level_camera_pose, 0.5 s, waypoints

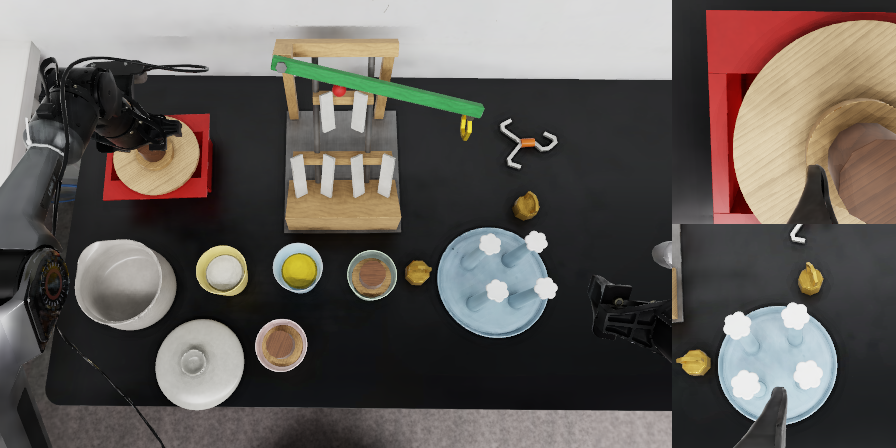R 316 531 84, 6 83 55, 99 0 -11, 82. L -294 743 353, -1 98 17, 100 0 4, 50. Camera 859, 0 96 28, 100 0 0
R579633271506583555599500489082 L426686338499598517600500504050

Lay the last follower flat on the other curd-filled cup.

R579633271506583555599500489083 L426689339499598518600500504052
